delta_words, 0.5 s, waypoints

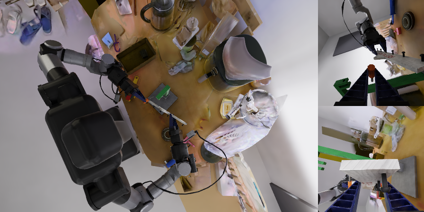R 80 1164 19, -13 10 99, 34 94 -6, 46. L -69 1123 98, 71 4 -70, 18 95 24, 15. Camera 1347, 1 100 6, 100 -1 0

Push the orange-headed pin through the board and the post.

R left 5 up 30 away 25 tipaway 1 cw 7 tipleft 10 close 46 L up 50 near 30 tipnear 19 ccw 8 tipright 6 close 15
